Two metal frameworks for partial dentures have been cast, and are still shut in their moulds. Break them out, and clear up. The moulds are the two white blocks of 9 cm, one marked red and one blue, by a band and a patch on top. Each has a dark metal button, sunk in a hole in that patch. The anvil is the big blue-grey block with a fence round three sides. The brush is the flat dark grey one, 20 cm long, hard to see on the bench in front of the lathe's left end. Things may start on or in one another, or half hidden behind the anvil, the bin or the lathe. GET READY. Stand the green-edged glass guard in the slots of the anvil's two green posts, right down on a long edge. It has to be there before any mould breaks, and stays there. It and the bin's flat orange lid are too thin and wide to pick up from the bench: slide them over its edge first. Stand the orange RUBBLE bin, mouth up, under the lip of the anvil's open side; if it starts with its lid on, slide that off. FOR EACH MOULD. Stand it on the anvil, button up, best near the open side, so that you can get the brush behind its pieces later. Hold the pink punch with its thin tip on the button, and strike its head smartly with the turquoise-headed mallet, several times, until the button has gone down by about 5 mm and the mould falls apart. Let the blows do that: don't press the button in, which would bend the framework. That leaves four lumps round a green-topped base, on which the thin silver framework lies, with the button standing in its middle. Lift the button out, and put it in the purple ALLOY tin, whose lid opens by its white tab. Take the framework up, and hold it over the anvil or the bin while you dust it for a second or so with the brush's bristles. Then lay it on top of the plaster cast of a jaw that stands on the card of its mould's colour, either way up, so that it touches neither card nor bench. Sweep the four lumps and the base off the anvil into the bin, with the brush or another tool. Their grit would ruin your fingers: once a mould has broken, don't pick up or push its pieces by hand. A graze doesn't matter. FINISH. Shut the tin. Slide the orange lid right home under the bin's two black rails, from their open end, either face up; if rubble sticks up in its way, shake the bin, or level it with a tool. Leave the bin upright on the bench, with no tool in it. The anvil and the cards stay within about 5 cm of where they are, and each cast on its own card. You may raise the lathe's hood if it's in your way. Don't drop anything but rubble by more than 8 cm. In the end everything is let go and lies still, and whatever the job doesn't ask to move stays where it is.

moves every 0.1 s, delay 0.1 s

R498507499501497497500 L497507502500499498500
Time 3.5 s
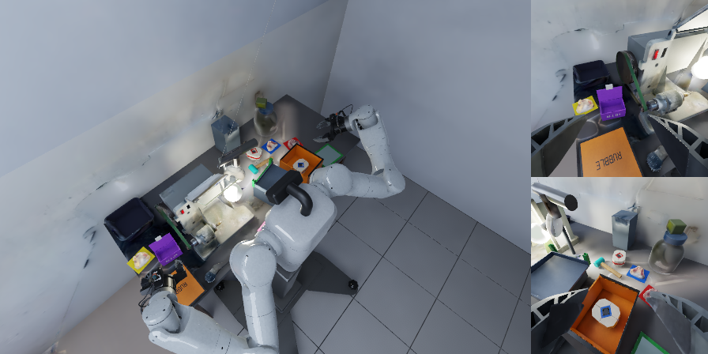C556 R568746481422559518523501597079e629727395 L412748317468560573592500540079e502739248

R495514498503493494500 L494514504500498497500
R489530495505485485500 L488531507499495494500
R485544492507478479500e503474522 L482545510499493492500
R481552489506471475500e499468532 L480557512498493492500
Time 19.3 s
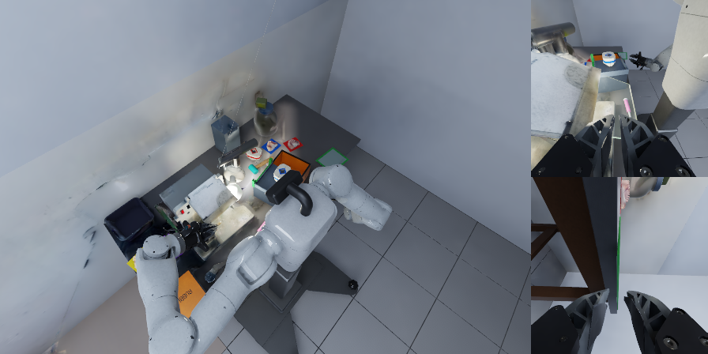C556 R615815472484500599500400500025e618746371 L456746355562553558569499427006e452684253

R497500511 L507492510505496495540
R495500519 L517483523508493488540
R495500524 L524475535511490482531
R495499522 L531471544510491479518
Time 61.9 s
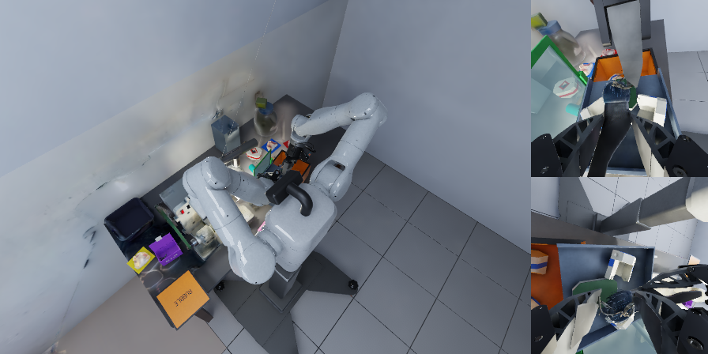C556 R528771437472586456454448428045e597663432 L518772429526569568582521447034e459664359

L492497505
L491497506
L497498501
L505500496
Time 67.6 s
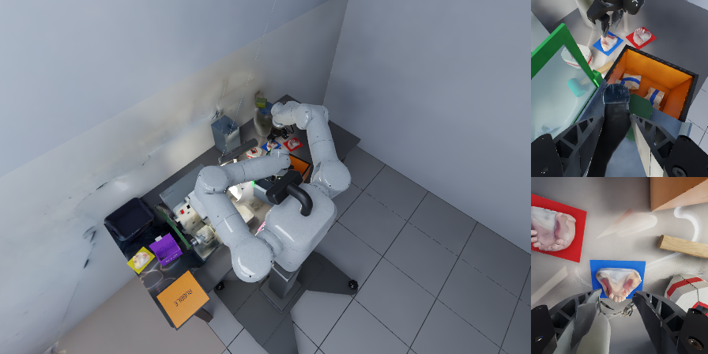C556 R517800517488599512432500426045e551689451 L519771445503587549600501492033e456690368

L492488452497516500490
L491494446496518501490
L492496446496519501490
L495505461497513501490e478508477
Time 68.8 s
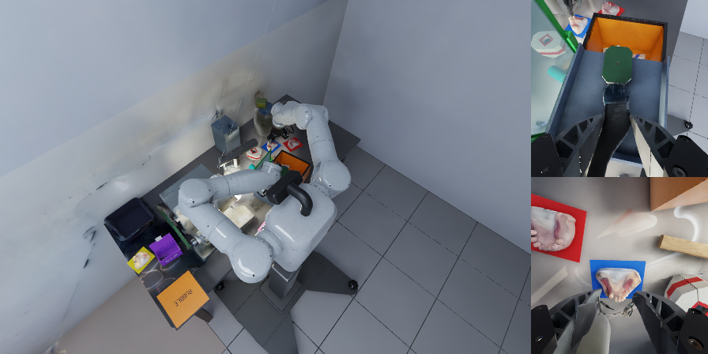C556 R517800517488599512432500426045e551689451 L520777428517588543592501462033e444696360

L524502534503499498490
L512495516
L503488501
L491475485498500501490
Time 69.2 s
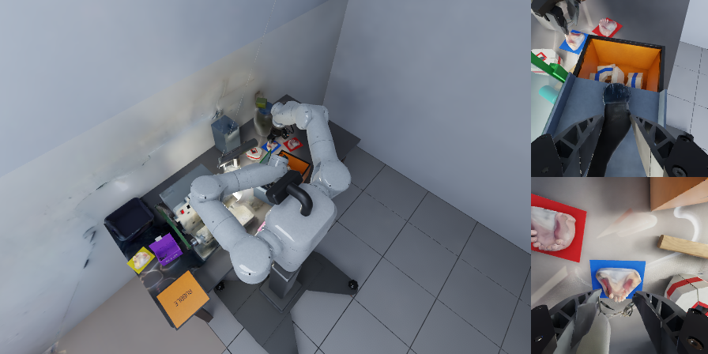C556 R517800517488599512432500426045e551689451 L527776438519587546593500463033e450701365

L484465475497501501490
L478467468498501501490e474485475
Re495499499 L475476462498499502490e473489471
Re495499499 L483486468498500501490
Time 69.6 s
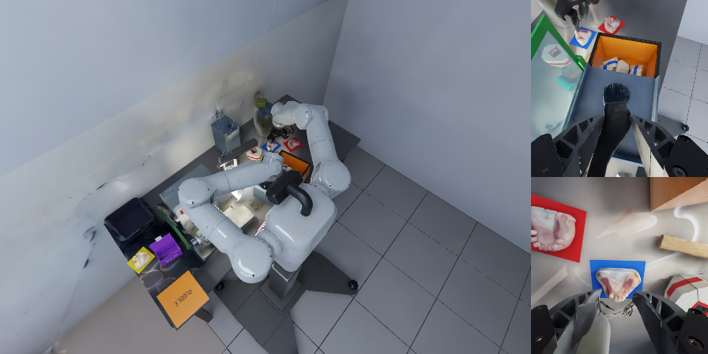C556 R516800517487598512432500427045e551689451 L519765427517589542593500463033e443695359

L490491480499501501490
L495496491
L499498497
hold
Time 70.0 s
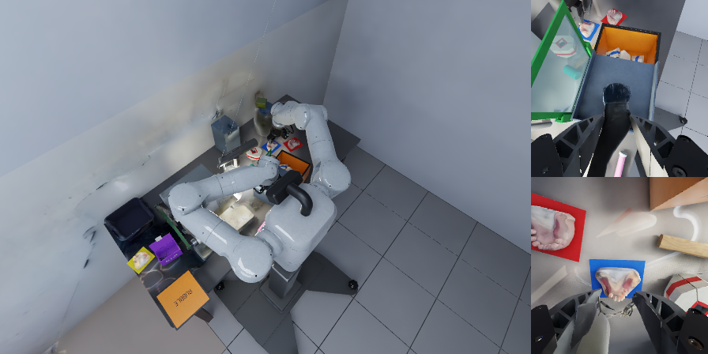C556 R516800517488599512432500426045e550689451 L515762420516590541593500463033e438692353

hold
hold
hold
hold
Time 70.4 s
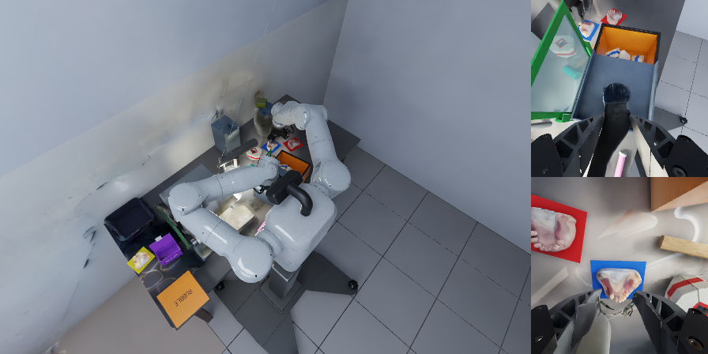C556 R517800517488599512432501427045e550689451 L515762420516590541593500463033e438693351

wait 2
R498505500 L495496496501501497490
R498510499 L491492493502502495490
R499516499 L479482483505503489490
R500519500 L471474474507505483490
R500516499 L461470467508504480490
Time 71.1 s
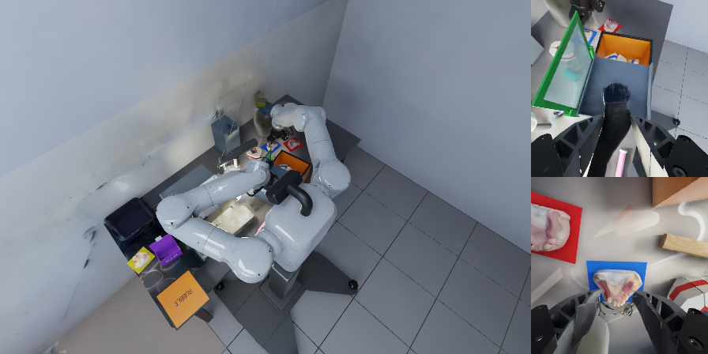C556 R516804517487598512432500427045e549692451 L509756416528585545591492458033e430696337

R500512498 L457469464509502479490
R500506500 L453472462510499480490e501517389
R500503500 L452475461511498481490e517508395
R500501500500500500514 L451479459511495483490
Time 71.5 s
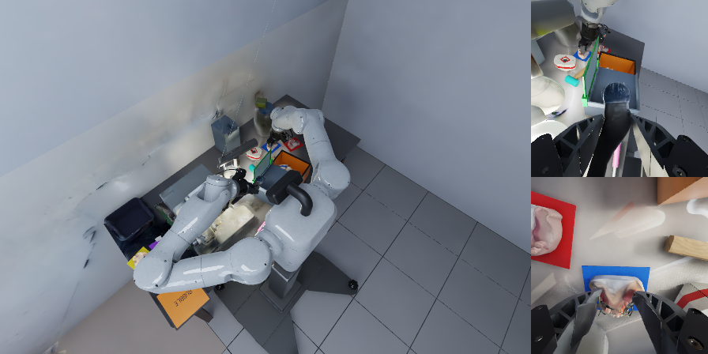C556 R516808517488599512432500426045e548695451 L491743401553565554583473452033e425704295

R500500500500500500511 L448483459510492484490
R500500500500500500507 L449487459510490486490
L446490460510487487490
R500493500 L446496458510485488490
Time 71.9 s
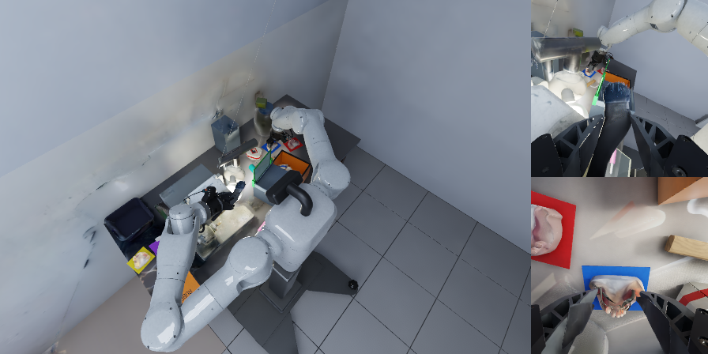C556 R516808517488599512432500426055e548694451 L471735385558542570581462455033e441703261

R500485500 L445500457509483489490
R500475498498509504500 L445504455508480490490e544472473
R501470496496518507500 L445506455508478491490e538469481
R497467492494530511500 L448516455504476493490
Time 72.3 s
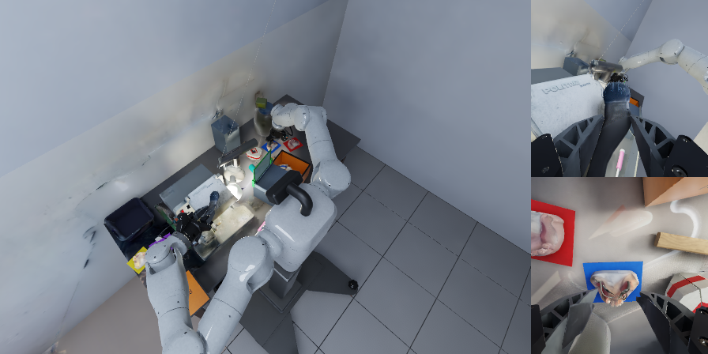C556 R516803516486598511429498430055e550690451 L452732370546523586584457466033e458696246

R493467488492539514500 L450522455503474493490
R491472485489543514524 L456529456501473495490
R489476487488545513524 L459536457499471496490
R486484488488545511513 L467543460497471498490e513483500
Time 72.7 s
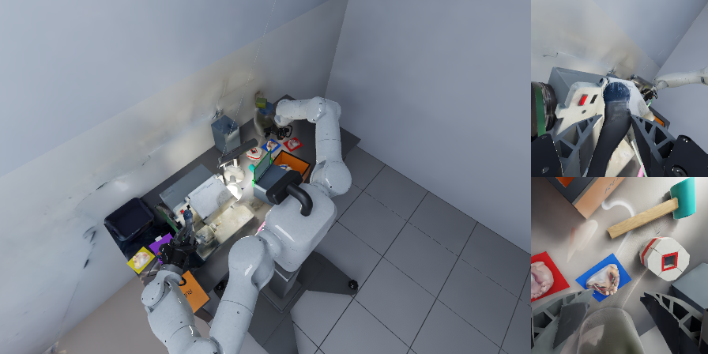C556 R513790512474596511404475487071e562680450 L428740350508514599587452500033e472687242

R485490487488546510500 L473549461494472499490e505485502
R482499487487545509500 L486557466490475501490
R479504487486545508500e507511503 L493562471489476503490
R478510488485545508500e504517505 L506566481487480505490
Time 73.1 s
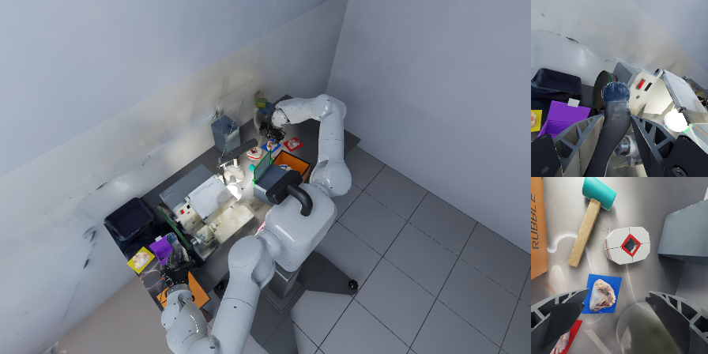C556 R507787508469594514420466549078e566677449 L417757337472521594583456535033e475683242

R475512487484545509500 L516568487484484505490
R475514489485545507500 L525567494483488505490e455525514
R474515490486545507500 L529566498482491506490e449538521
R474515490488541506500 L534566502482493506490
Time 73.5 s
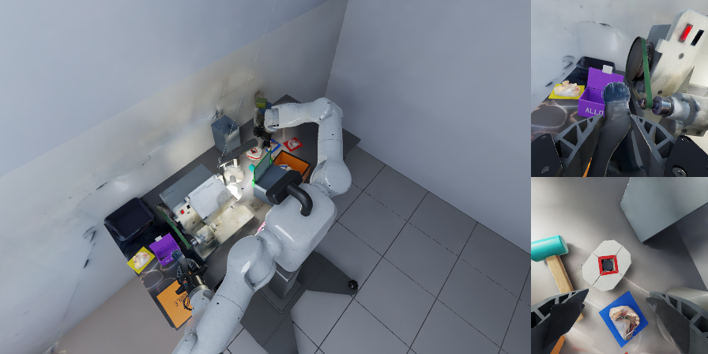C556 R496791504468593517484478596078e564685451 L419786330444536574573479565033e460691246

R477515491488537505500 L537567503481494506490e444563541
R482511493492525504500 L530560503486497504490e454559543
R490508496495514502500 L524553503491499502490e467554539
R496504498498507501500 L514533502496501499490
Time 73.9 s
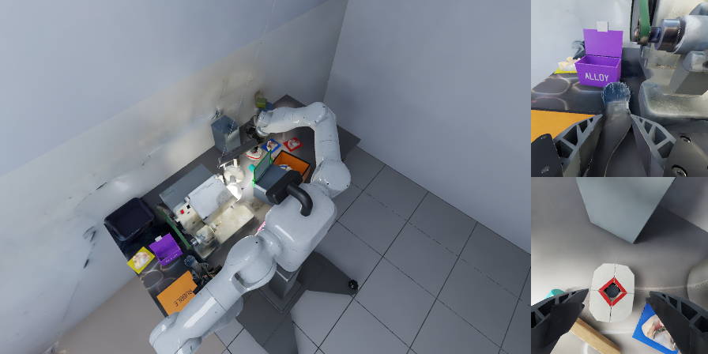C556 R488796501470594518531492595078e560691452 L429808331435545561568499573033e444709258

L504517499
Re495495499 L502508498
Re495495499 L502504498
L502503498499500500514
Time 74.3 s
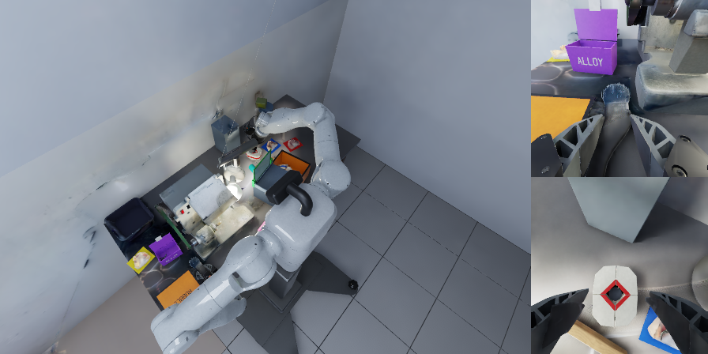C556 R487796501470594518535493593078e559691452 L430814331436546561569500573033e440717264

L502502498499500500514
L502502499500501500510
L502502500
L501502499
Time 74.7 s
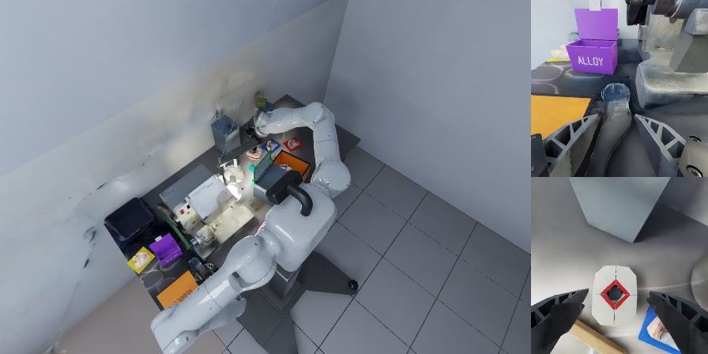C556 R487796501470594518535493594078e559691452 L430814331436546561569500573045e440717264

hold
hold
L500493500
L500485500
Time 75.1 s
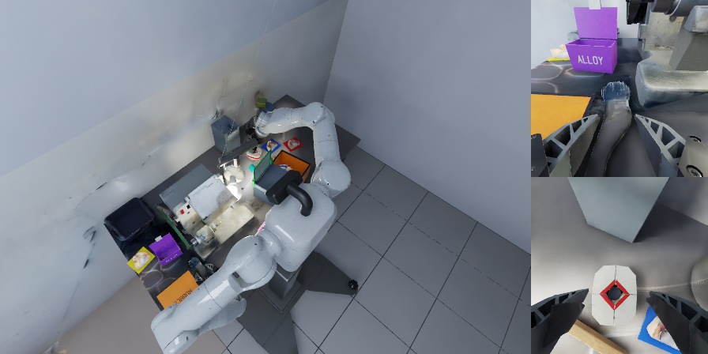C556 R487796501470594518535493593078e559691452 L431814331436547561569500572045e440716263

L500480501
L500480501
Re494495499 L499488501
Re494495499 L498495501
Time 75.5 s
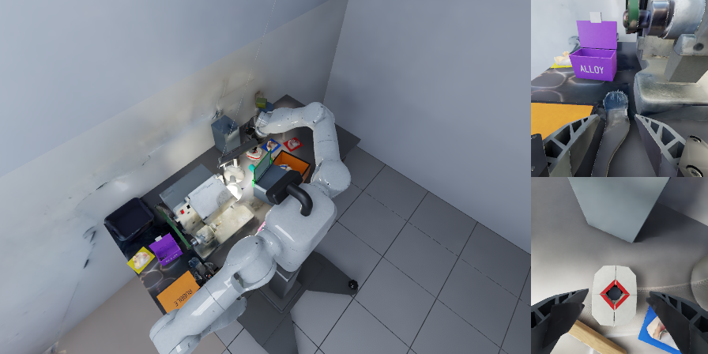C556 R487796501470594518535493593078e559690452 L431808331436547561569500572045e443711259

L499498502
L499498501
L499498501
L499499501
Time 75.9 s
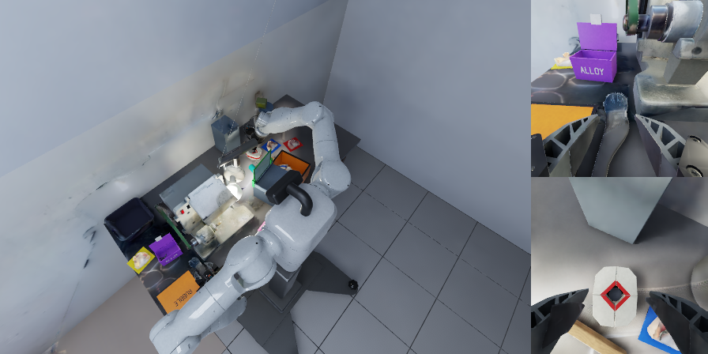C556 R487796501470594518535493594078e558689452 L431807331436547561569500572045e443710259

hold
hold
hold
hold
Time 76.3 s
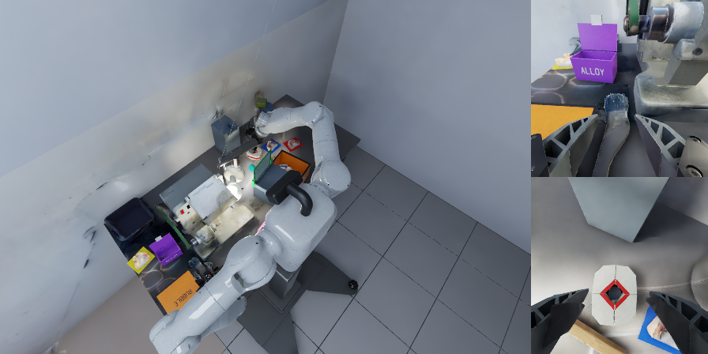C556 R487796501470594518535493593078e557690452 L431807331436547561569500572046e443710259

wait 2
R500507499 L504495503501503502496
R499513499 L508491506502506504500
R501525499 L520483511503512510500
R500532500500501500500 L530475517505519515500
R502530499e483513499 L538473520506524518500
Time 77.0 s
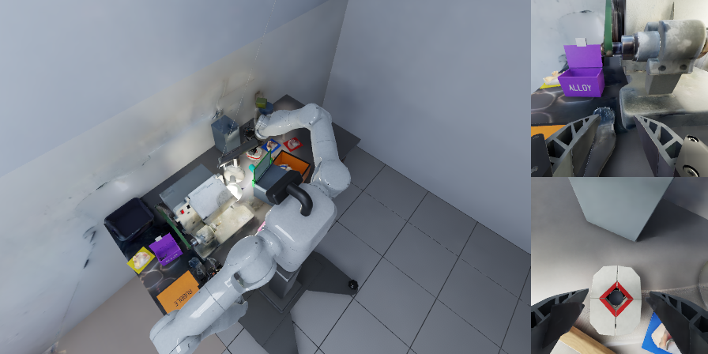C556 R486803501469593518535493593078e555692452 L436800337441535573579505561043e443711259

R502523499e483508498 L540470520506526521500
R503511501 L542471519506526521500
R503505500 L541473518506526521500
R501501500500500499480 L541475516505527521500
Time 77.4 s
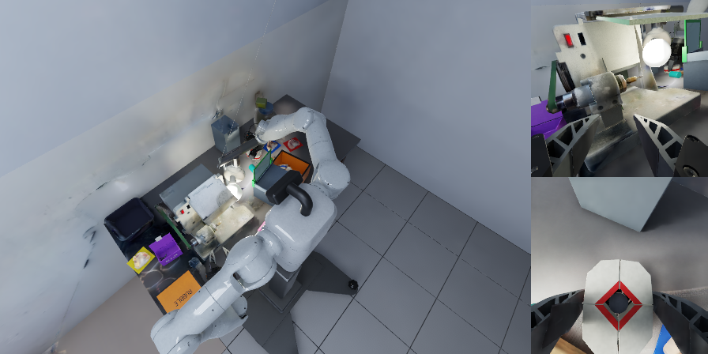C556 R487810501470593518535493593078e550695452 L454786347467511594592527529043e443711259

R501501500500500499480 L540475515505527522500
R501494500500501500489e494490498 L540476514505528522500
R501486500500501500490e496484498 L541477514505529522500
R506470499500495499490 L541478512506529523500
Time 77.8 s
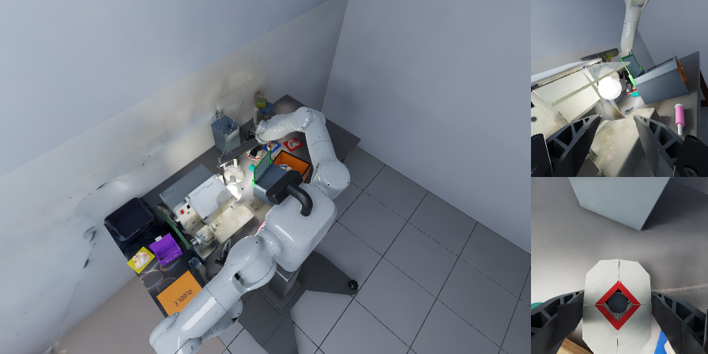C556 R487809500470594518536494593070e550693451 L474776353509499600583555493043e445707257

R511458497500492500490 L542479511505529523500
R527453493500484501490 L542482509504530522500
R539453485499476502490 L542483508504530522500
R547453483498474502490 L539487507504530523500
